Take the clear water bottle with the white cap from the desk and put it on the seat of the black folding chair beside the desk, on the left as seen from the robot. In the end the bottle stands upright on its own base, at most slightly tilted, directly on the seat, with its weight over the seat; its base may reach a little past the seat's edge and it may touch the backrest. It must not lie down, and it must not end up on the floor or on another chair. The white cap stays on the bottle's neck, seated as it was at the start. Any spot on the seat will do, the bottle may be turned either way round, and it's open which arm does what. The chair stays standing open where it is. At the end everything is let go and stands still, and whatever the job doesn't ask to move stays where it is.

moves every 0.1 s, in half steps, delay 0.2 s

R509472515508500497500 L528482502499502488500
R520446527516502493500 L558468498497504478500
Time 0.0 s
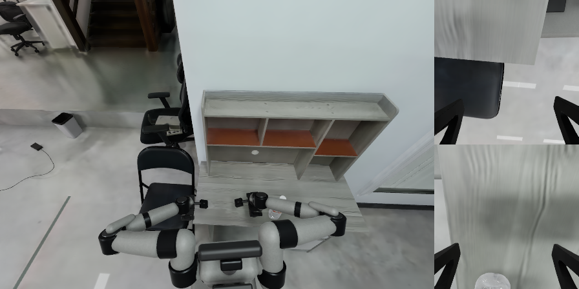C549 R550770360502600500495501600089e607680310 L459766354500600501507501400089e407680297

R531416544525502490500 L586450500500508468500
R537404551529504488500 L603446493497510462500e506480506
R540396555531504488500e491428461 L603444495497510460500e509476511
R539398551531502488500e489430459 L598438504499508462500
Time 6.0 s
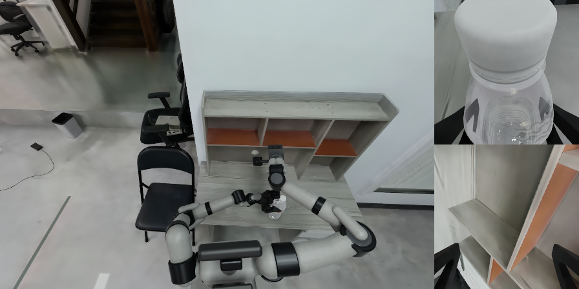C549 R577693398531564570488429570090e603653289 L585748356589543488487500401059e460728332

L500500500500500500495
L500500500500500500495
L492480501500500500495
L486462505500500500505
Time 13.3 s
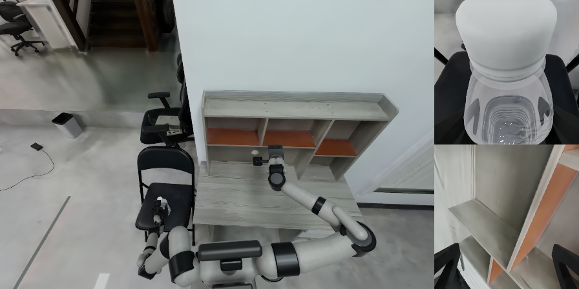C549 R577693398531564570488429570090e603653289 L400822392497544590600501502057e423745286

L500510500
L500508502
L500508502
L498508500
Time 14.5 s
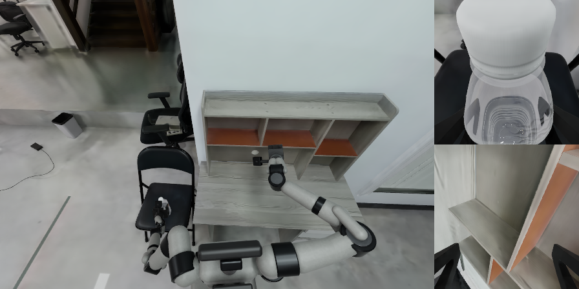C549 R577693398531564570488429570090e603653289 L401826393497543590600501502057e427748290

L498504498
L498502498500500500533
L498502498500500500533
L498502498500500500522
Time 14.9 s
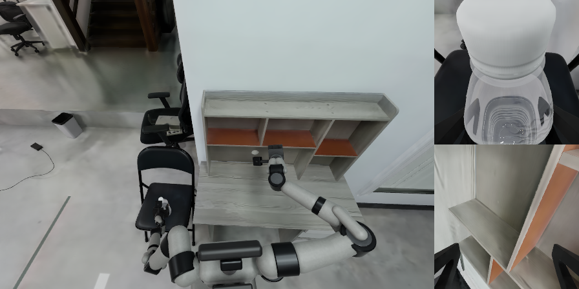C549 R577693398531564570488429570090e603653289 L401826394497543590600501502057e427748290

hold
hold
hold
hold
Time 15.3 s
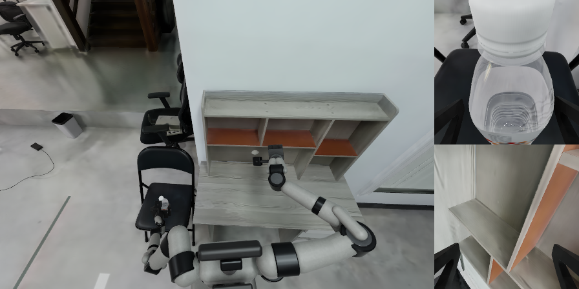C549 R577693398531564570488429570090e603653289 L401827393497543590600501503088e427748290

L502484476
L501466450
L497456418
L497462394492500501500
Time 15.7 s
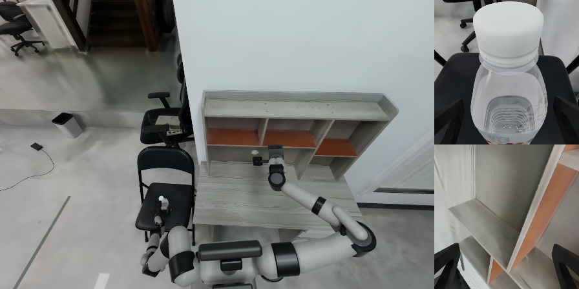C549 R577693398531564570488429570090e603653289 L401824393497541591600501502088e426747288

L498470404492500501500
L497474426494500502500
L499486462
L503498486
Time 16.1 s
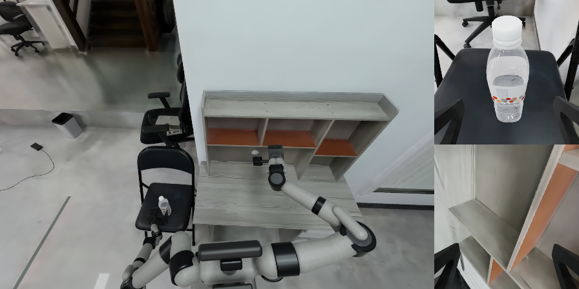C549 R577693398531564570488429570090e603653289 L401814375497543590600501503088e413736270

hold
hold
hold
hold
hold
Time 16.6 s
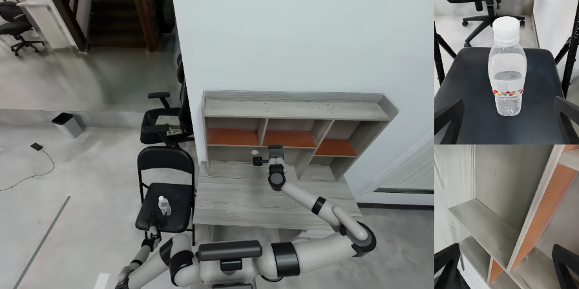C549 R577693398531564570488429570090e603653289 L401812373498543590600501502088e411732268

hold
hold
hold
hold
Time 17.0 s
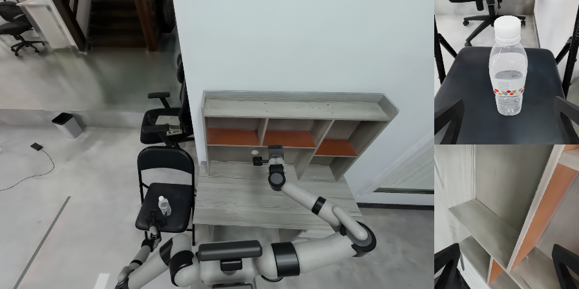C549 R577693398531564570488429570090e603653289 L401812372497543590600501502088e411732268

hold
hold
hold
hold
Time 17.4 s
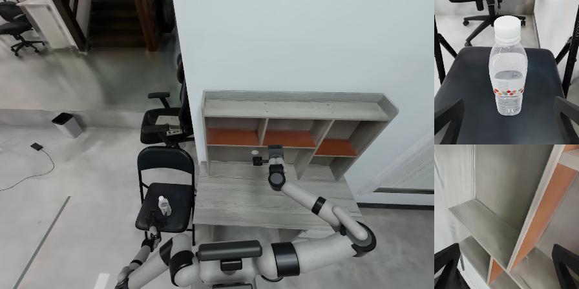C549 R577693398531564570488429570090e603653289 L401812372497543590600501502088e410732268

hold
hold
hold
hold
